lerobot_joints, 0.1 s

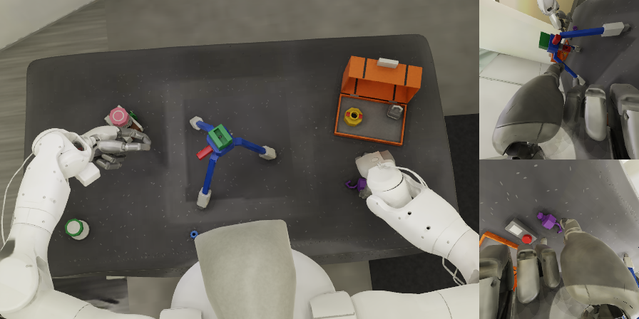R joints 70 -84 -3 118 -96 25 -32, 350 -334 62, -17 -12 -98, -97 21 15, 51, tips -53 -67 198, -49 -126 197, -23 -77 97, -4 -81 91, 15 -88 82. L joints 74 -61 7 75 -5 38 -36, 471 221 181, -28 -93 -22, 47 7 -88, 38, tips -46 75 198, -45 123 198, -21 75 100, -1 76 94, 18 83 84. Camera 75 26 1538, 24 -2 -97, -10 -100 0
{"right_j1.pos": 69.5, "right_j2.pos": -84.0, "right_j3.pos": -3.1, "right_j4.pos": 117.9, "right_j5.pos": -96.3, "right_j6.pos": 24.8, "right_j7.pos": -31.9, "right_grip.pos": 54, "right_thumb_x.pos": -53.0, "right_thumb_y.pos": -67.0, "right_thumb_z.pos": 198.4, "right_index_x.pos": -49.5, "right_index_y.pos": -126.3, "right_index_z.pos": 197.3, "right_middle_x.pos": -23.1, "right_middle_y.pos": -77.5, "right_middle_z.pos": 96.9, "right_ring_x.pos": -3.6, "right_ring_y.pos": -80.6, "right_ring_z.pos": 90.8, "right_little_x.pos": 15.4, "right_little_y.pos": -87.6, "right_little_z.pos": 81.9, "left_j1.pos": 73.5, "left_j2.pos": -61.3, "left_j3.pos": 6.9, "left_j4.pos": 74.8, "left_j5.pos": -4.9, "left_j6.pos": 38.2, "left_j7.pos": -36.3, "left_grip.pos": 38, "left_thumb_x.pos": -45.9, "left_thumb_y.pos": 74.5, "left_thumb_z.pos": 198.2, "left_index_x.pos": -44.9, "left_index_y.pos": 122.7, "left_index_z.pos": 198.1, "left_middle_x.pos": -20.5, "left_middle_y.pos": 75.3, "left_middle_z.pos": 100.4, "left_ring_x.pos": -1.0, "left_ring_y.pos": 76.0, "left_ring_z.pos": 94.3, "left_little_x.pos": 18.2, "left_little_y.pos": 82.8, "left_little_z.pos": 84.4}

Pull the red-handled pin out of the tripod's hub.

{"right_j1.pos": 69.5, "right_j2.pos": -84.0, "right_j3.pos": -3.1, "right_j4.pos": 117.9, "right_j5.pos": -96.3, "right_j6.pos": 24.8, "right_j7.pos": -31.9, "right_grip.pos": 56, "right_thumb_x.pos": -52.9, "right_thumb_y.pos": -67.2, "right_thumb_z.pos": 198.4, "right_index_x.pos": -49.4, "right_index_y.pos": -126.0, "right_index_z.pos": 197.3, "right_middle_x.pos": -23.1, "right_middle_y.pos": -77.5, "right_middle_z.pos": 96.9, "right_ring_x.pos": -3.6, "right_ring_y.pos": -80.6, "right_ring_z.pos": 90.8, "right_little_x.pos": 15.4, "right_little_y.pos": -87.6, "right_little_z.pos": 81.9, "left_j1.pos": 76.8, "left_j2.pos": -60.5, "left_j3.pos": 3.2, "left_j4.pos": 74.8, "left_j5.pos": -0.2, "left_j6.pos": 38.4, "left_j7.pos": -39.6, "left_grip.pos": 40, "left_thumb_x.pos": -45.9, "left_thumb_y.pos": 74.5, "left_thumb_z.pos": 198.2, "left_index_x.pos": -44.9, "left_index_y.pos": 122.7, "left_index_z.pos": 198.1, "left_middle_x.pos": -20.6, "left_middle_y.pos": 75.3, "left_middle_z.pos": 100.4, "left_ring_x.pos": -1.0, "left_ring_y.pos": 76.1, "left_ring_z.pos": 94.3, "left_little_x.pos": 18.2, "left_little_y.pos": 82.8, "left_little_z.pos": 84.4}
